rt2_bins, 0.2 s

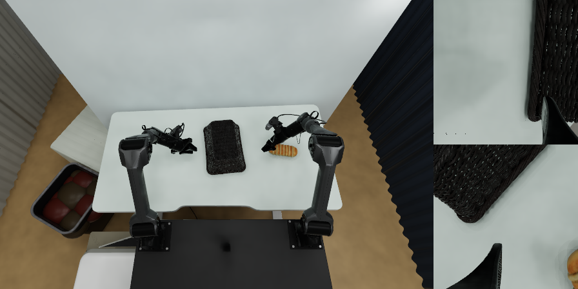R 422 -210 91, -5 54 -84, 74 -55 -39, 99. L 397 167 86, 4 -71 -70, 6 -70 71, 23. Camera -145 36 1144, 47 1 -88, -1 -100 -1

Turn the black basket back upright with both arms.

0 128 138 130 136 144 106 1 128 127 127 128 128 128 199
